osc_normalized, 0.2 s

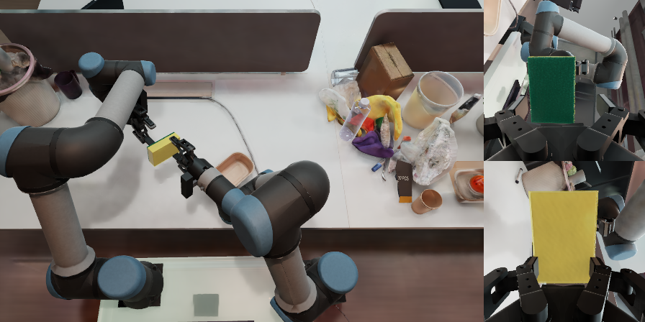R 389 175 240, 72 68 -9, 24 -13 96, 56. L 421 242 260, -72 -69 0, 18 -19 97, 85. Camera -135 -28 1206, 44 -1 -90, -3 -100 0

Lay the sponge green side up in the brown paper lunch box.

[0.002, -0.001, 0.004, 0.007, -0.008, 0.001, 0.05, 0.000, 0.000, 0.000, 0.000, 0.000, 0.000, -1.00]
